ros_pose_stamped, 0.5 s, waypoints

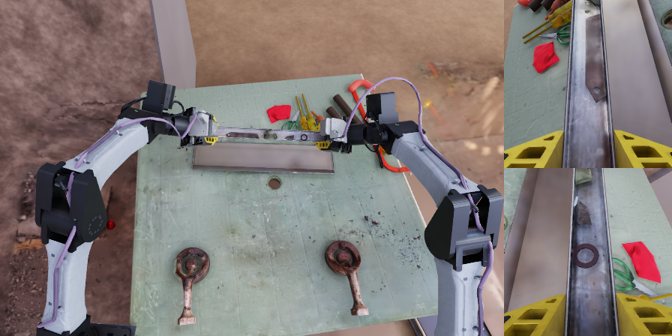R 550 -151 107, 24 80 -55, 91 2 42, 32. L 544 154 110, 27 -78 -56, -91 -1 -42, 32. Camera 70 32 804, 46 1 -89, 6 -100 2
right_pose: {position: {x: 0.5501, y: -0.1509, z: 0.1071}, orientation: {x: -0.545, y: -0.691, z: -0.443, w: 0.173}}
right_gripper: {position: 0.0319}
left_pose: {position: {x: 0.5445, y: 0.1544, z: 0.1095}, orientation: {x: 0.558, y: -0.684, z: 0.441, w: 0.160}}
left_gripper: {position: 0.0320}

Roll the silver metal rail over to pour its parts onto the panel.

right_pose: {position: {x: 0.5537, y: -0.1492, z: 0.1144}, orientation: {x: -0.540, y: -0.693, z: -0.451, w: 0.160}}
right_gripper: {position: 0.0000}
left_pose: {position: {x: 0.5467, y: 0.1539, z: 0.1152}, orientation: {x: 0.547, y: -0.689, z: 0.449, w: 0.157}}
left_gripper: {position: 0.0000}
